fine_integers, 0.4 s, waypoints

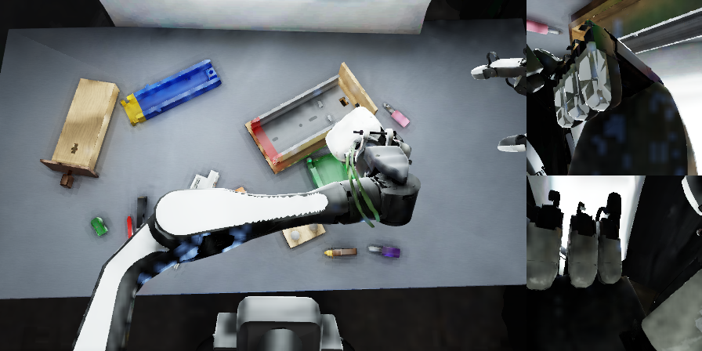R 475 -358 205, -8 80 -60, -89 -33 -31, 100, tips 33 135 69, 34 8 81, 25 72 4, 39 72 -9, 54 69 -26. L 447 -216 97, 39 -83 -40, 78 53 -34, 18, tips 31 -91 68, 31 -49 68, 17 -69 6, 32 -69 -7, 46 -70 -20. Camera 155 8 867, 29 2 -96, 0 -100 -2
47475,-35812,20468,-19847,11676,6872,10000,3341,13549,6896,3379,800,8111,2505,7232,408,3947,7228,-865,5450,6883,-2559,44749,-21567,9701,7806,19730,-9478,1808,3086,-9075,6759,3088,-4872,6761,1744,-6876,592,3159,-6903,-743,4587,-6973,-2045

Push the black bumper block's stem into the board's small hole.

47470,-35841,20460,-19850,11678,6871,10000,3341,13548,6896,3378,799,8111,2505,7232,408,3947,7228,-865,5449,6883,-2559,43449,-19507,12772,2829,19314,-11766,0,3086,-9075,6759,3088,-4872,6761,1744,-6876,591,3156,-6903,-746,4588,-6973,-2045
